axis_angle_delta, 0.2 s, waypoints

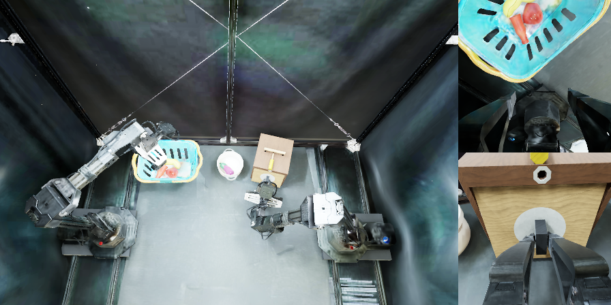R 215 -167 68, 93 -23 -27, -23 -97 1, 12. L 210 284 254, -2 2 -100, -66 -75 0, 62. Camera -222 7 1252, 43 -1 -90, 1 -100 2

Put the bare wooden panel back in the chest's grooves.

right position: 0.3 -0.2 0.6; rotation: -0.09 -0.96 0.27 1.9; gripper: 0.0
left position: 0.0 0.0 0.0; rotation: 0.38 0.63 0.68 0.1; gripper: 6.2
